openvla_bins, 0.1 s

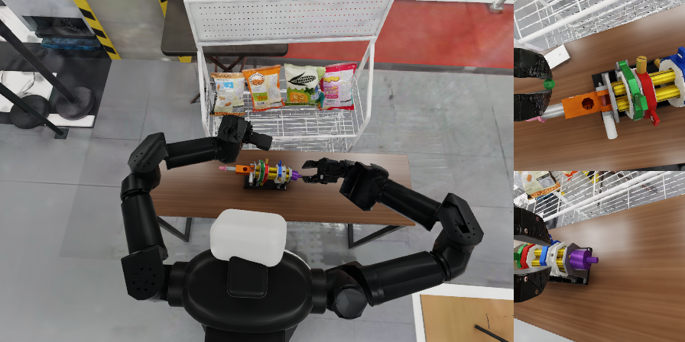R 183 5 1211, -46 4 89, -8 99 -9, 28. L -88 -59 1261, -11 35 93, -30 88 -36, 14. Camera 1327, -1 -35 -94

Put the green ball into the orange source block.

128 128 128 128 128 128 74 133 132 124 128 128 128 0
